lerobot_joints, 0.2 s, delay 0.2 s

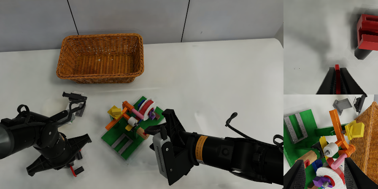R joints 54 70 -23 -20 -8 -50, 190 -28 160, 45 68 -58, 61 24 75, 39. L joints -25 90 -33 -1 40 -55, 182 205 46, -4 -2 -100, 47 -88 0, 4. Camera -1 15 684, 52 -4 -85, -9 -100 0
{"right_j1.pos": 54.5, "right_j2.pos": 70.4, "right_j3.pos": -23.3, "right_j4.pos": -20.5, "right_j5.pos": -8.3, "right_j6.pos": -50.4, "right_grip.pos": 39, "left_j1.pos": -24.9, "left_j2.pos": 89.6, "left_j3.pos": -32.9, "left_j4.pos": -1.1, "left_j5.pos": 40.3, "left_j6.pos": -54.6, "left_grip.pos": 4}

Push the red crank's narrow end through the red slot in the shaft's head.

{"right_j1.pos": 55.2, "right_j2.pos": 70.3, "right_j3.pos": -19.1, "right_j4.pos": -21.0, "right_j5.pos": -16.1, "right_j6.pos": -61.8, "right_grip.pos": 40, "left_j1.pos": -29.1, "left_j2.pos": 90.1, "left_j3.pos": -42.2, "left_j4.pos": -13.0, "left_j5.pos": 48.3, "left_j6.pos": -53.5, "left_grip.pos": 0}
